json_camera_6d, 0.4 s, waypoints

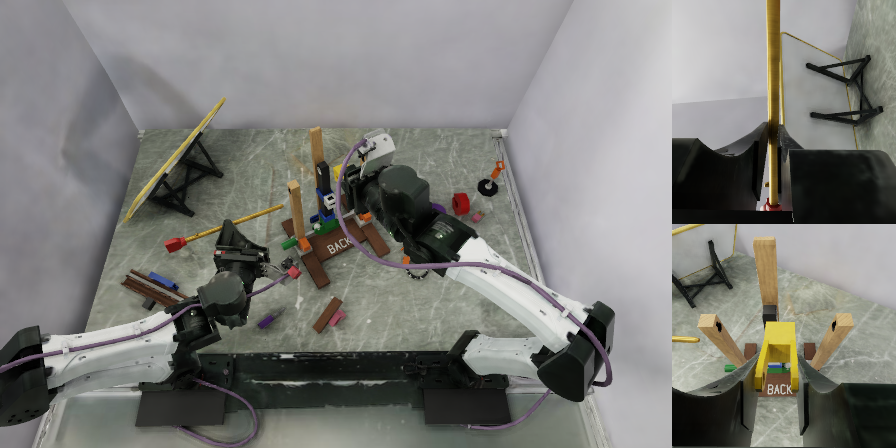R 30 -89 798, -47 -62 63, 88 -41 24, 30. L -214 8 829, 5 -84 54, -8 54 84, 10. Camera 963, 1 -51 -86
{"right": {"position": [0.030, -0.089, 0.798], "rotation": [-0.107, -0.665, -0.739, 0.878, -0.411, 0.243], "gripper": 0.030}, "left": {"position": [-0.214, 0.008, 0.829], "rotation": [0.996, 0.082, 0.037, -0.075, 0.539, 0.839], "gripper": 0.010}}

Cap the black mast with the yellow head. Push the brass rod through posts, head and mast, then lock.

{"right": {"position": [0.007, -0.113, 0.786], "rotation": [-0.025, -0.574, -0.819, 0.873, -0.411, 0.261], "gripper": 0.000}, "left": {"position": [-0.219, 0.000, 0.813], "rotation": [1.000, 0.024, -0.013, -0.001, 0.504, 0.863], "gripper": 0.000}}
